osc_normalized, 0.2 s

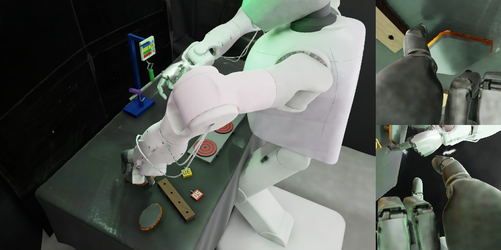R 429 117 209, -35 86 -37, -89 -19 41, 31, tips -45 -76 199, -43 -115 198, -24 -79 95, -4 -82 90, 15 -87 80. L 418 398 40, 9 25 -96, 94 -34 0, 92, tips -60 47 196, -60 156 196, -25 78 98, -4 80 93, 15 85 83. Camera -16 879 870, 32 -66 -68, -90 -43 -2

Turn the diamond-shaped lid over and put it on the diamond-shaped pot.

[0.000, -0.050, 0.061, 0.149, 0.153, -0.024, 0.27, 0.000, 0.000, 0.000, 0.000, 0.000, 0.000, 0.000, 0.000, 0.000, 0.000, 0.000, 0.000, 0.000, 0.000, 0.000, 0.000, 0.000, 0.000, 0.000, 0.000, 0.000, -1.00, 0.000, 0.000, 0.000, 0.000, 0.000, 0.000, 0.000, 0.000, 0.000, 0.000, 0.000, 0.000, 0.000, 0.000, 0.000]
